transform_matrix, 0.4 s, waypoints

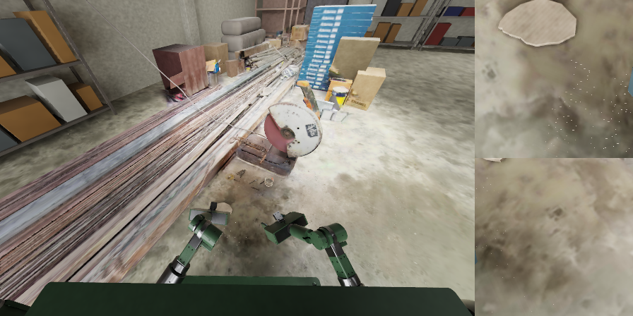R 475 -132 204, 56 33 -77, 50 -87 -1, 86. L 509 127 212, 54 -7 -84, -14 -99 0, 86. Base. Camera 141 -2 939, 72 4 -70, 2 -100 -3
right matrix: 0.665 0.499 0.556 0.475 0.379 -0.866 0.325 -0.132 0.644 -0.005 -0.765 0.204; gripper: 0.086
left matrix: 0.831 -0.135 0.539 0.509 -0.113 -0.991 -0.073 0.127 0.544 0.000 -0.839 0.212; gripper: 0.086
base: 0.000 0.000 0.000

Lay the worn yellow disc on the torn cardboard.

right matrix: 0.665 0.499 0.556 0.475 0.379 -0.867 0.325 -0.132 0.644 -0.006 -0.765 0.204
left matrix: 0.831 -0.135 0.539 0.509 -0.113 -0.991 -0.073 0.127 0.544 0.000 -0.839 0.211
base: 0.019 -0.003 0.000
